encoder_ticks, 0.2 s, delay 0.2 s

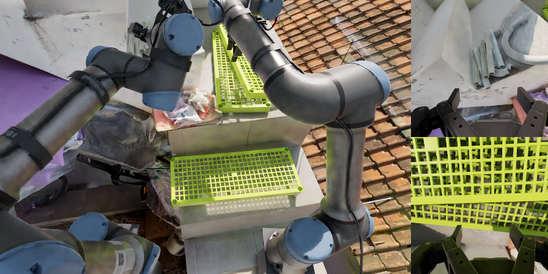R joints -67 -122 -54 -92 99 101, 706 -112 389, -3 15 -99, -98 -20 0, 75. L joints -113 -78 -104 -45 133 6, 487 153 589, 73 43 -54, 6 -82 -57, 87. Camera -153 -29 1019, 57 2 -82, 3 -100 0
1285,655,1439,998,3170,3193,75,765,1158,863,1539,3557,2114,87

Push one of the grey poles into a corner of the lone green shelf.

1285,655,1439,998,3170,3193,75,790,1107,886,1584,3540,2139,87
